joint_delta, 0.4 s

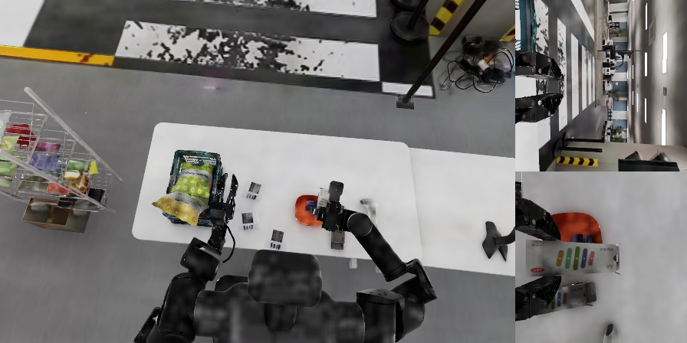R joints -19 -42 35 -108 -109 41 -76, 402 -204 137, 31 -4 -95, -15 -99 -1, 53. L joints 21 22 -14 -120 12 -1 18, 466 187 302, 100 -8 -2, -8 -100 0, 20. Camera 36 59 1457, 37 2 -93, 8 -100 1

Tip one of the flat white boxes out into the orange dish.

R419491509638635539688489 L500503499500501500503501
